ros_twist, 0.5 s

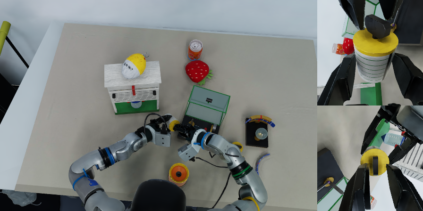R 328 -40 127, 47 69 -55, 18 53 83, 26. L 363 -6 98, 63 -69 -36, -56 -8 -83, 46. Camera -34 12 1058, 44 3 -90, 7 -100 1

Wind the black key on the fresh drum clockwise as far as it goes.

right_twist: {linear: {x: 0.004, y: 0.002, z: -0.002}, angular: {x: -0.01, y: 0.00, z: -0.01}}
right_gripper: {position: 0.003}
left_twist: {linear: {x: 0.000, y: 0.000, z: 0.000}, angular: {x: 0.00, y: 0.00, z: 0.00}}
left_gripper: {position: 0.000}
